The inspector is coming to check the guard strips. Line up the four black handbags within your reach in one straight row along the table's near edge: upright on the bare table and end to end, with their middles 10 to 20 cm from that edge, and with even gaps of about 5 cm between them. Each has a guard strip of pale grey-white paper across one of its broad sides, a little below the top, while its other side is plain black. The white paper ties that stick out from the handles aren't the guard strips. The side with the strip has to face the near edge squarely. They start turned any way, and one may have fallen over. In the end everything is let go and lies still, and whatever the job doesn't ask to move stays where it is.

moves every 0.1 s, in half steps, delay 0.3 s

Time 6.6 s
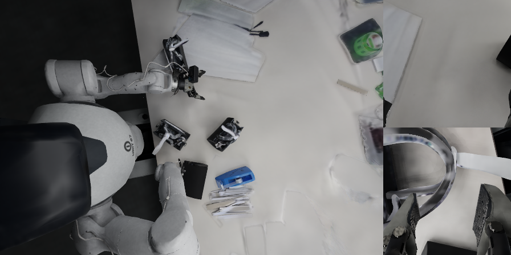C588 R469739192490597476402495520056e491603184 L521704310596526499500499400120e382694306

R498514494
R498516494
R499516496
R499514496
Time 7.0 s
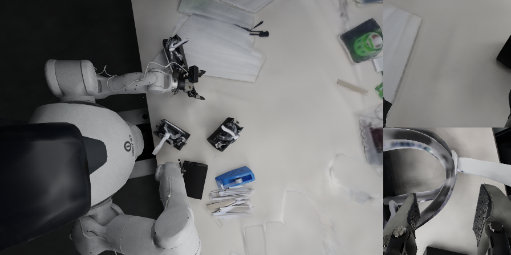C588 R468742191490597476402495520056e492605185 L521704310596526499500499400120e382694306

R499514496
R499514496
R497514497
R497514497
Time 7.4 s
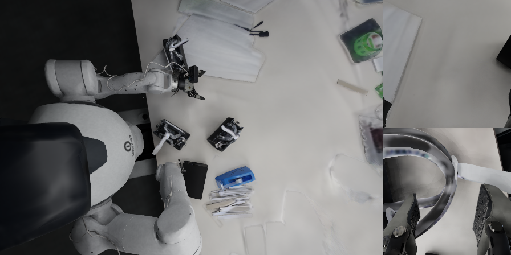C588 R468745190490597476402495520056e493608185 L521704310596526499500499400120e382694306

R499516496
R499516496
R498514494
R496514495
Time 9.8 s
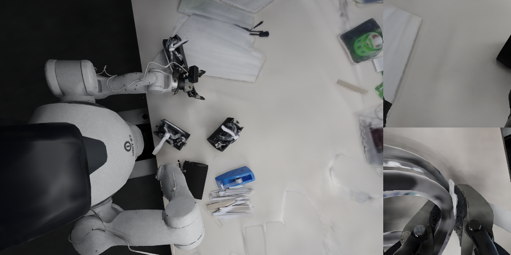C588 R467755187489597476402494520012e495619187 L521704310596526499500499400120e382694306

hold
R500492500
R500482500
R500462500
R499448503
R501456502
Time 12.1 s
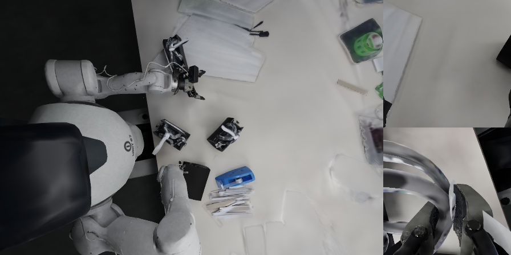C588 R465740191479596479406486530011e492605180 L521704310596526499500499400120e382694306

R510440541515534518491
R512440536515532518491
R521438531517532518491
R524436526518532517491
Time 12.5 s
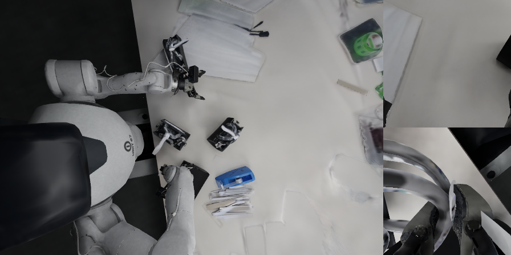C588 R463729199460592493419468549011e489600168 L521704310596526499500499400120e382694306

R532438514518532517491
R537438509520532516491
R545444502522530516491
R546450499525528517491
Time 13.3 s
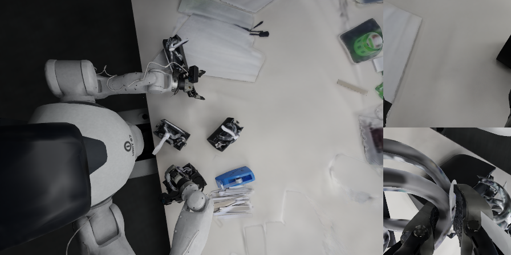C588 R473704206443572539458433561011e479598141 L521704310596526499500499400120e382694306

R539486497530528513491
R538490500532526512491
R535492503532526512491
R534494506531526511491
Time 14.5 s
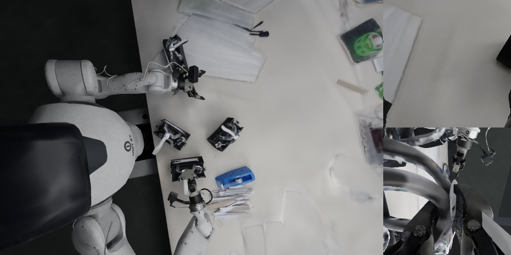C588 R495695209471513595499401513011e471626119 L521704310596526499500499400120e382694306

R505500503e485524486
R504498501
hold
hold
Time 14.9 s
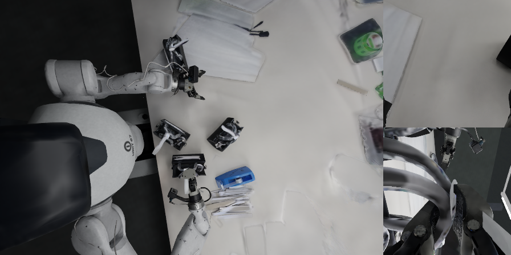C588 R497694210477504597500400505011e470632117 L521704310596526499500499400120e382694306

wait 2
R500502500499502498491
R500506500
R501508502497502499491
R501514502496502499491e487514492
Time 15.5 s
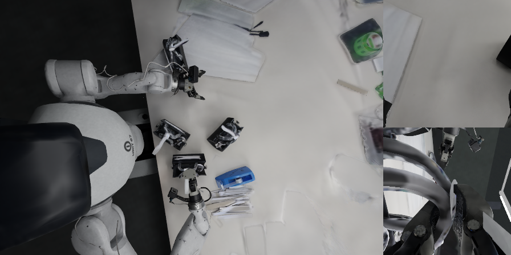C588 R497695210478504597500400504011e469633117 L521704310596526499500499400120e382694306

R498514501496502499491e483518489
R501510502
R499512503497504497491
R499512503
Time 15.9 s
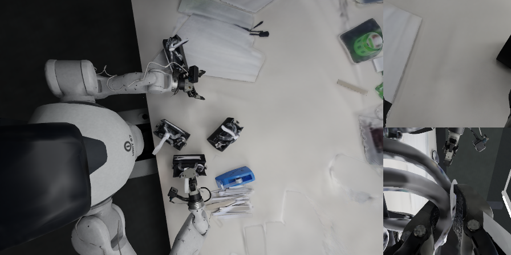C588 R497697210479506598499400506011e468634116 L521704310596526499500499400120e382694306

R498512501
R500514500497502499491e490514495
R498516501495502497491e487516492
R501508502
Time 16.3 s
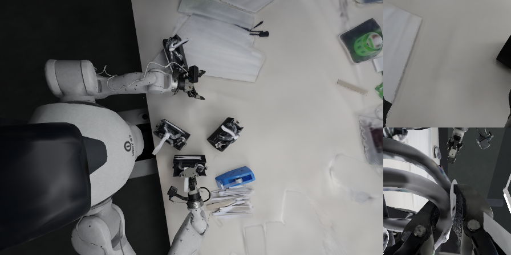C588 R497698210481508598497400508011e466636115 L521704310596526499500499400120e382694306

R501506502499502498491
R501508502
R499510503
R499512503
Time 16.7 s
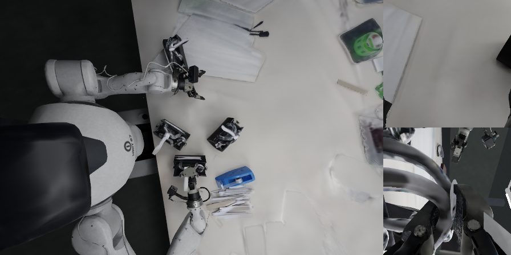C588 R497701210483510598496401510011e465637114 L521704310596526499500499400120e382694306

R498510501e495514497
R500508500e492516496
R500508500
R498508501
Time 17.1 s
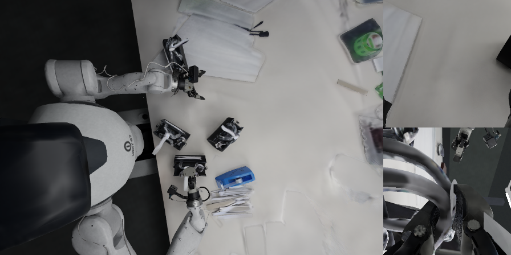C588 R497703211483510598495401510011e465638115 L521704310596526499500499400120e382694306

R497508499
R497506499
R498506501
R498506501
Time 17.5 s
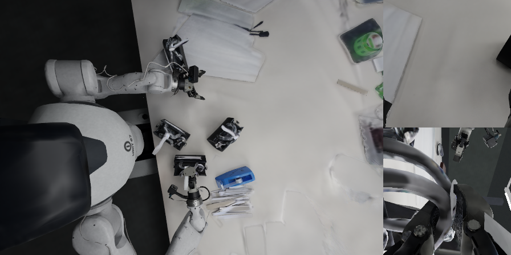C588 R498703211483510598495401509011e465640114 L521704310596526499500499400120e382694306

R498506501
R497506499
R497504499
R497504499
R500500500
hold
R500498500
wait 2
R500498500502500499540
R500498500502500499540
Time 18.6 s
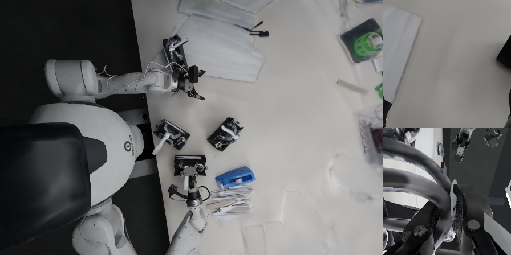C588 R498703211483510598496401510011e465640114 L521704310596526499500499400120e382694306

R500498500500500500532
R500498500500500500512
hold
hold
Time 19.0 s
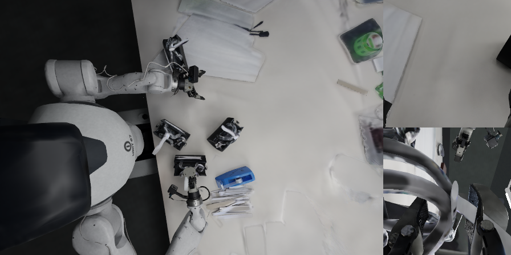C588 R498703211483510598495401510043e465640114 L521704310596526499500499400120e382694306

hold
hold
R503500495
R502498489
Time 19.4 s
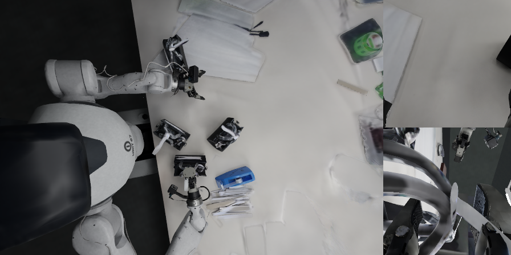C588 R498703211483510598495401510050e465640114 L521704310596526499500499400120e382694306

R506498475
R509498463
R511498456
R511498458
R509498465e479508488
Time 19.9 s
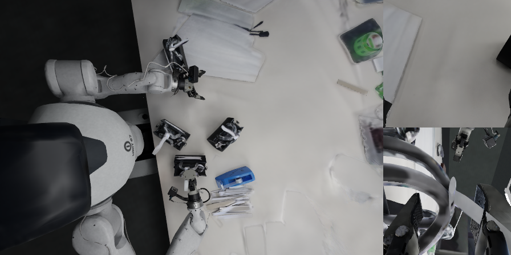C588 R498703207482510598495401509050e463640114 L521704310596526499500499400120e382694306

R507498477e482510491
R506500481
R504500482
R505500484
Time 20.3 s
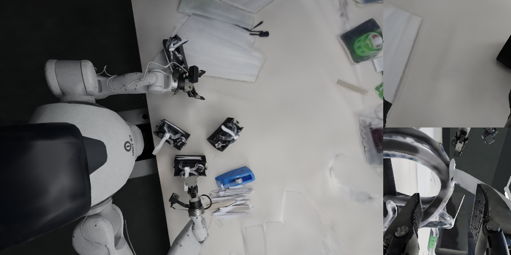C588 R499702200483510598495401509050e460640112 L521704310596526499500499400120e382694306

R504498486
R504498486
R503498490
R506498492
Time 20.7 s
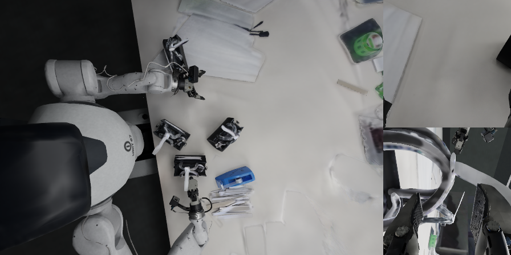C588 R500702196483510598495401510050e459640111 L521704310596526499500499400120e382694306

R505498490
R506498492
R503498497
hold
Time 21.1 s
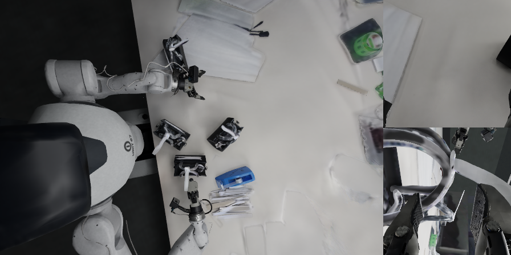C588 R500702194483510598496401510050e458640111 L521704310596526499500499400120e382694306

hold
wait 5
R506500498496498501540
R511498496491496503540
R523494492479492507538
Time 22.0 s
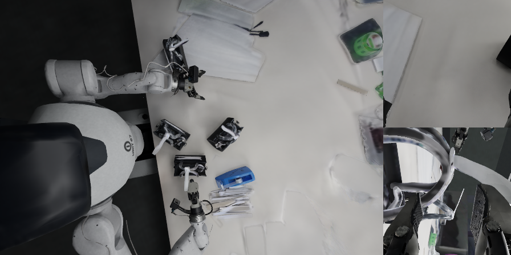C588 R501701194483510598495401509050e458640111 L521704310596526499500499400120e382694306

R530490490471488508519
R539482489458486508508
R539480489449486511500
R530472500443488507500
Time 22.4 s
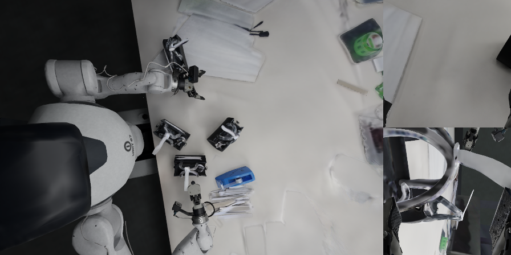C588 R503702192478520595500402521096e459638111 L521704310596526499500499400120e382694306

R517474507439488502500
R503470520440492497500
R490472527439494495500
R480472534439494493500
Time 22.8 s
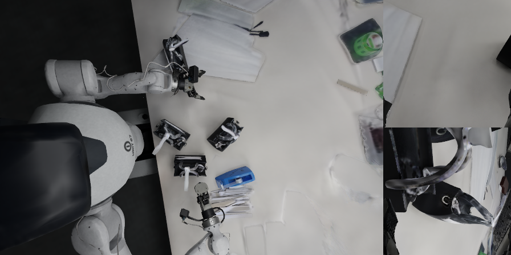C588 R509700189467553578505419558100e463632113 L521704310596526499500499400120e382694306

R476474540438496491500
R474478543441496493500
R477480544442494497500
R486484539449494500500
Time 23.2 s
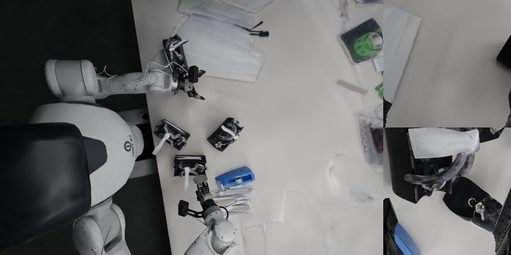C588 R507695194468583545503453588100e468622118 L521704310596526499500499400120e382694306

R491486535460496501500
R499492522473498501500
R501496515484498503500e514450561
R502500506492500503500e504462537
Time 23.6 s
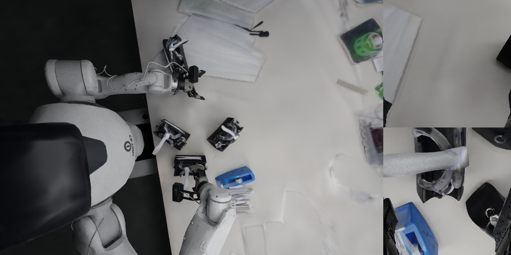C588 R503691201468594510501490600100e479610132 L521704310596526499500499400120e382694306

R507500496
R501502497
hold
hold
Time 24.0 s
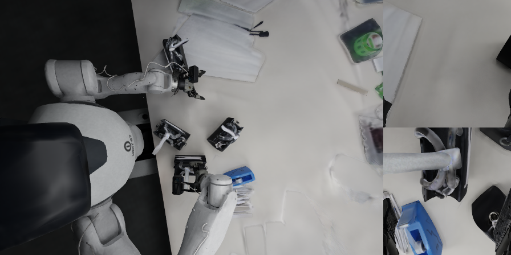C588 R503690204467594500501500600100e482603142 L521704310596526499500499400120e382694306

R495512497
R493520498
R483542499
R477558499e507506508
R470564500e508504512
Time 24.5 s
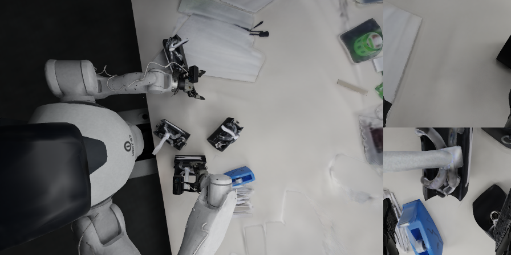C588 R503691204468595500501501600100e483603142 L521704310596526499500499400120e382694306

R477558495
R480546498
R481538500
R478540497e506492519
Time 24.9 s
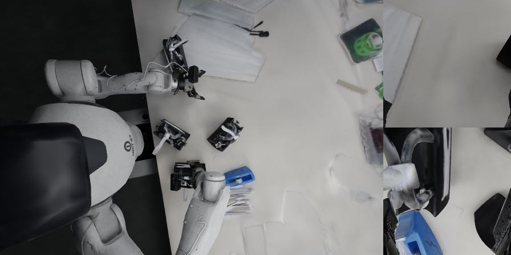C588 R500702204468595500501500600101e484604143 L521704310596526499500499400120e382694306

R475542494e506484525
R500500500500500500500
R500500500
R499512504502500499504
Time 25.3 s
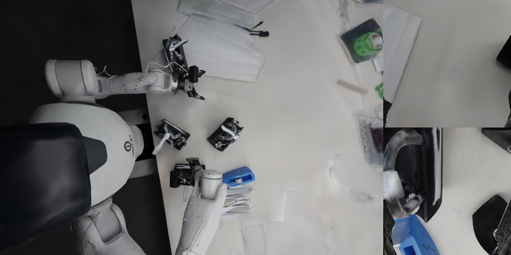C588 R499705205470595502502499600106e485605144 L521704310596526499500499400120e382694306

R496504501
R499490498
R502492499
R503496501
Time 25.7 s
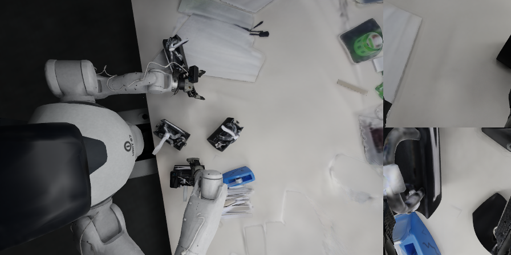C588 R500704205470595501502499600105e484603145 L521704310596526499500499400120e382694306

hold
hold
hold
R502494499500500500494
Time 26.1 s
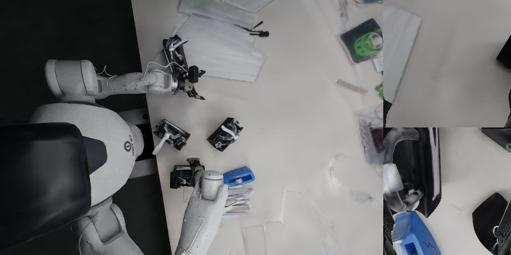C588 R500703205470595502502499600106e484602145 L521704310596526499500499400120e382694306

R504486499500500500494
R508474493e487460517
R513464487e480448522
R513466464496500499500
R507472451
R497488442497502503500
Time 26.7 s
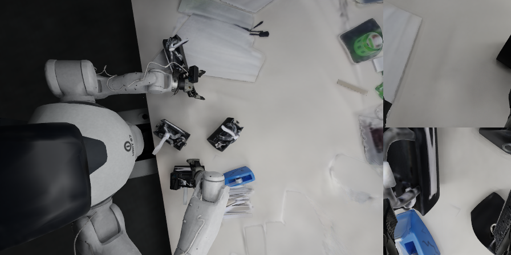C588 R500700205469595502501498600101e482599146 L521704310596526499500499400120e382694306

R491500437e473478484
R485520450499502503500e484486491
R483534462
R477546482
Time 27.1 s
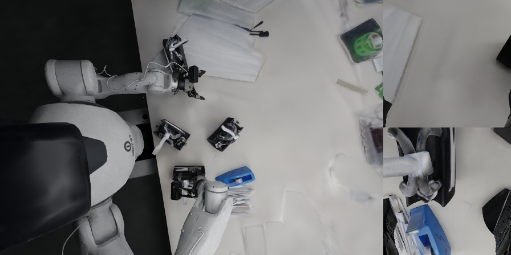C588 R501696195468595500501500600101e478593144 L521704310596526499500499400120e382694306

R477550493
R477544499
R485526499e511502513
R487520500e508498518
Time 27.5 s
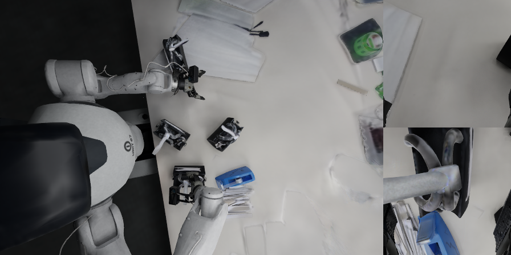C588 R498703189468595500502501600101e477593142 L521704310596526499500499400120e382694306

R492520496
R490522497
R489520499
R489516499
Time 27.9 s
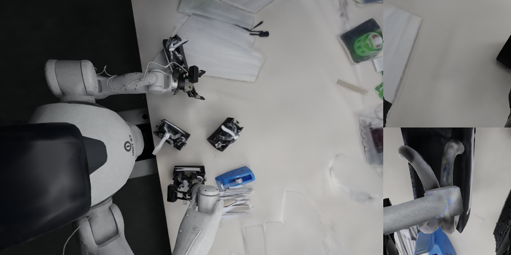C588 R495708189468595500502501600101e478595143 L521704310596526499500499400120e382694306

R491512499
R494512500e506500513
R494514500e507500515
R494512496
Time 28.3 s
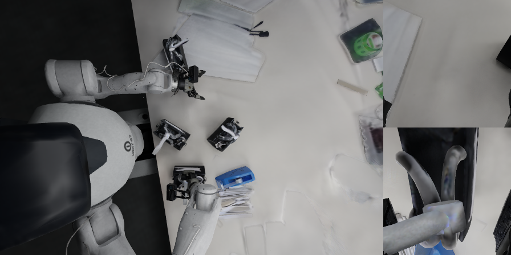C588 R494712189468595500502501600101e480596144 L521704310596526499500499400120e382694306

R495508497
R496504499
hold
hold
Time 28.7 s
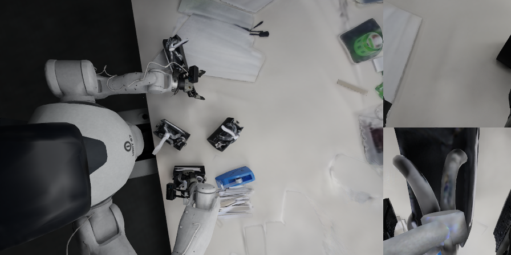C588 R493714189467595500502501600101e480596145 L521704310596526499500499400120e382694306

hold
R498500501499500503460
R498500501499500503460
R500500500500500500460
R500500500500500500460
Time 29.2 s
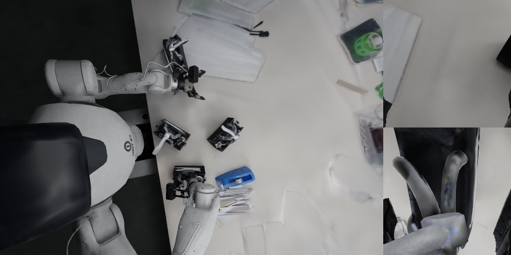C588 R493714189467594500502501600095e481596145 L521704310596526499500499400120e382694306

R500500500500500500460
R500500500500500500460
R502500499500500500474
R502500499500498500482
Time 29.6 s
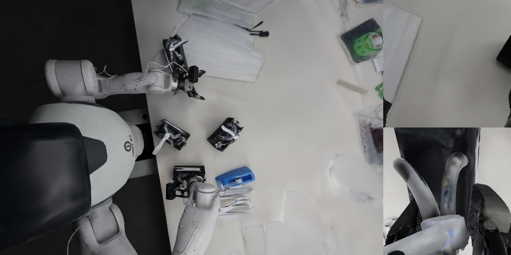C588 R493714189466594499502501600035e481596146 L521704310596526499500499400120e382694306

R500500500500500500485
R500500500500500500486
R500500500500500500487
R500500500500500500487
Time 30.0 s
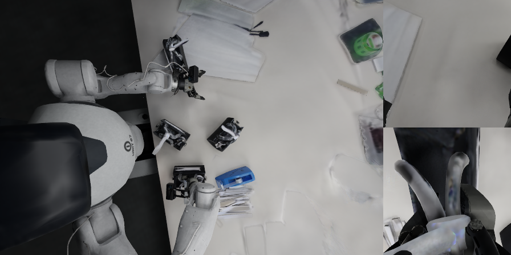C588 R493714189467594499502501600015e481596146 L521704310596526499500499400120e382694306

R500490500
R500482500
R500462500
R503448501
R504456501
R506470500
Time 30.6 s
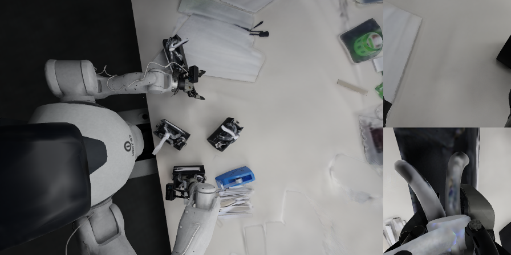C588 R492712189466594499502501600014e480595145 L521704310596526499500499400120e382694306

R502486499
R502494499e496490508
Re498492507
R504498499
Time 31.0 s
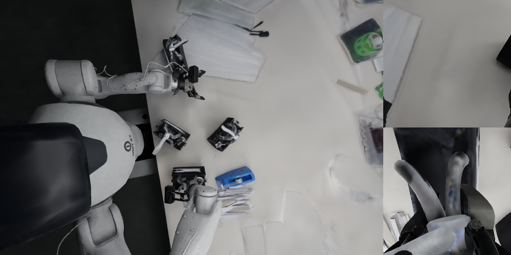C588 R493705189466594499501501600014e476591145 L521704310596526499500499400120e382694306

hold
hold
R502498499500494500490
R499500498500490500490
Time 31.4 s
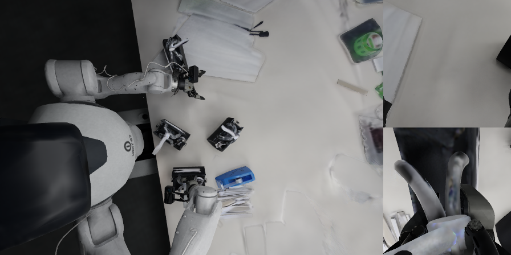C588 R493704189466594499502501600014e476590146 L521704310596526499500499400120e382694306

R497500492500480500490
R494502489502470499490
R490502482501456502490
R490502478501448502490
R490502478500446500490
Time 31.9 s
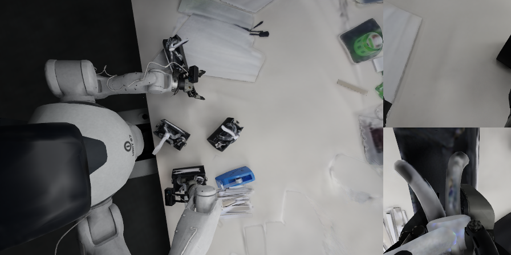C588 R493704188467594496490501600014e476589147 L521704310596526499500499400120e382694306

R491500480500444500490
R490500482501442502490
R491500486501442502490
R491500492500442500490
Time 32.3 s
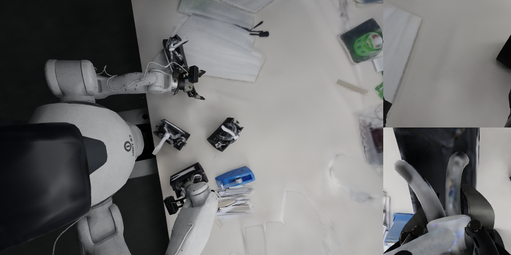C588 R491705184471594485454500589014e476587150 L521704310596526499500499400120e382694306

R490500497500442500490
R490500501500442500490
R491500503500442500490
R489500510501440502490
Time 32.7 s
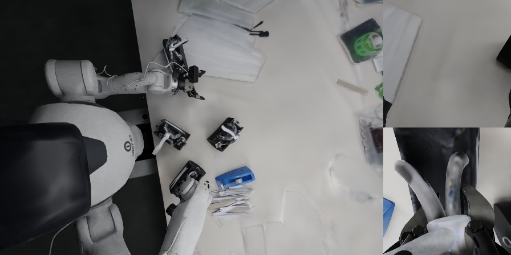C588 R490705181479594474421499561014e475585154 L521704310596526499500499400120e382694306

R488500515501440502490
R489506518500448500490
R491510518500454500490
R490518514501464502490
